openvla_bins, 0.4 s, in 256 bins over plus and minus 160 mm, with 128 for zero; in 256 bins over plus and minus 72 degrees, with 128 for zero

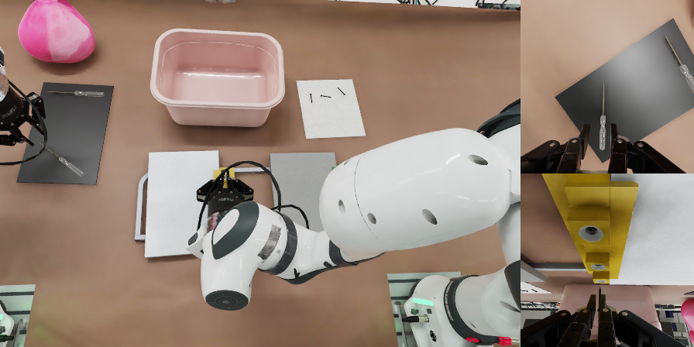R -87 6 833, -9 -56 82, -99 0 -10, 5. L -516 -87 782, -10 37 93, 56 -75 35, 27. Camera 859, 10 -37 -92

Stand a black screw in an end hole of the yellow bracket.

127 132 137 128 128 128 0 128 128 128 128 128 128 83
